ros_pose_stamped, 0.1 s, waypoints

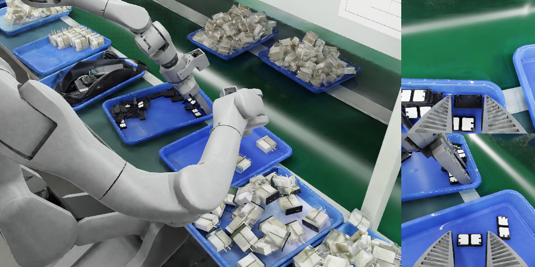R 597 -48 40, 29 58 -76, 90 -44 1, 50. L 658 106 27, 47 -9 -88, -20 -98 0, 45. Camera -121 -813 910, 49 59 -64, 77 -64 -1
right_pose: {position: {x: 0.5969, y: -0.0482, z: 0.0403}, orientation: {x: -0.795, y: -0.499, z: -0.296, w: 0.178}}
right_gripper: {position: 0.0504}
left_pose: {position: {x: 0.6575, y: 0.1061, z: 0.0267}, orientation: {x: 0.965, y: -0.097, z: 0.245, w: 0.023}}
left_gripper: {position: 0.0454}

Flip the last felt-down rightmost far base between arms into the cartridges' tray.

right_pose: {position: {x: 0.5971, y: -0.0495, z: 0.0475}, orientation: {x: -0.795, y: -0.497, z: -0.296, w: 0.181}}
right_gripper: {position: 0.0507}
left_pose: {position: {x: 0.6567, y: 0.1069, z: 0.0227}, orientation: {x: 0.966, y: -0.096, z: 0.237, w: 0.021}}
left_gripper: {position: 0.0477}
